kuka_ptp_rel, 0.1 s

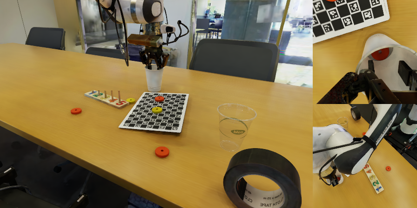R joints -1 54 -1 -60 1 121 5, 804 -21 86, 10 0 -99, 13 99 1, 44. Camera -9 -370 352, 83 35 -43, 39 -92 1

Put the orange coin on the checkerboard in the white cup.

PTP_REL {A1 0.00, A2 -0.86, A3 -0.01, A4 1.02, A5 -0.01, A6 -1.89, A7 0.00}
GRIP(52.2)
